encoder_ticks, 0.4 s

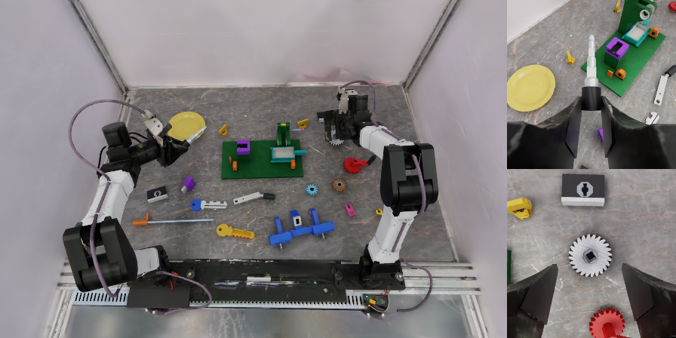R joints 4 110 70 -5 -2 -3, 483 -263 62, 70 9 -71, 13 -99 0, 86. L joints 13 73 45 -6 57 30, 344 250 189, 63 -72 -30, -76 -66 -1, 24. Camera -160 0 962, 48 4 -88, 2 -100 -3
2089,3304,2850,1987,2022,2017,86,2198,2879,2564,1981,2702,2394,24

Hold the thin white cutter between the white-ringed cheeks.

2088,3350,2839,2042,2022,2016,86,2198,2879,2564,1981,2702,2394,1
